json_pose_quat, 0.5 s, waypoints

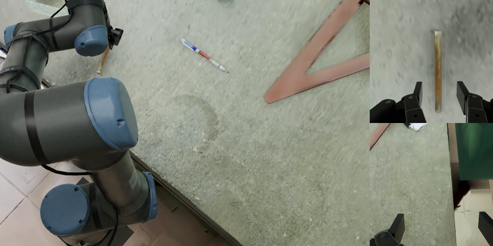R 371 -320 410, 47 -2 -88, -1 -100 2, 88. L 400 537 66, 0 0 -100, -39 92 0, 45. Camera 85 -34 1262, 22 19 -96, 64 -77 0
{"right": {"position": [0.371, -0.320, 0.410], "rotation": [0.012, 0.970, 0.000, 0.244], "gripper": 0.088}, "left": {"position": [0.400, 0.537, 0.066], "rotation": [0.000, -0.200, 0.980, 0.001], "gripper": 0.045}}

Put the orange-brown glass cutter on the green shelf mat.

{"left": {"position": [0.399, 0.538, 0.018], "rotation": [-0.001, -0.200, 0.980, 0.000], "gripper": 0.041}}
